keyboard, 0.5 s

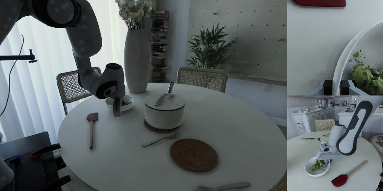R -145 444 879, -2 94 33, -6 -34 94, 10. Camera 484, 0 38 92, 100 1 0

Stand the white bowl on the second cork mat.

> a9 r28 s41 e6 x10
